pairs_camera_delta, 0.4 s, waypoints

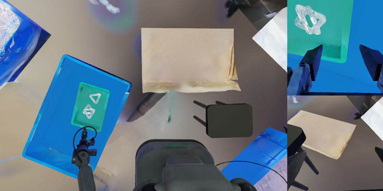R 826 147 1117, -39 -78 48, 89 -46 -2, 101. L -443 269 1493, -22 -43 88, -30 88 36, 57. Camera 1615, 3 10 -99

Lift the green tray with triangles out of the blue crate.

L: position x=-15 y=-21 z=+65 rotation rx=-2.6 ry=+5.5 rz=+2.2 grip=-1
